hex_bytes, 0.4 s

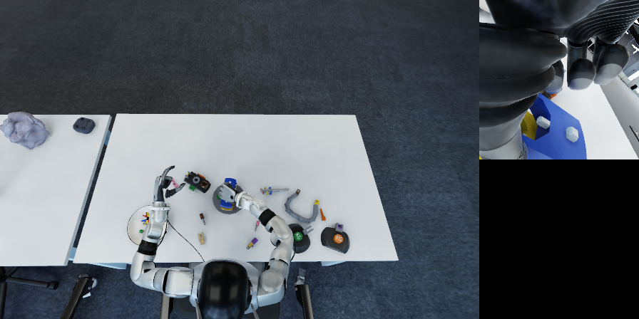R -27 1041 395, 3 96 28, -99 -2 16, 53, tips -37 62 134, -35 129 131, -32 75 77, -47 78 73, -57 81 60. L -218 843 376, 85 -2 53, -46 -52 72, 64, tips 8 60 136, 5 139 130, 14 81 76, 29 84 75, 42 84 66. Camera 1121, 2 88 48, 100 -2 0

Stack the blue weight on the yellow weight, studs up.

7FA7FE78A7FF7F67FDE8F800800800800800800800800800800800800800800800800800800800800800342800800800800800800800800800800800800800800800
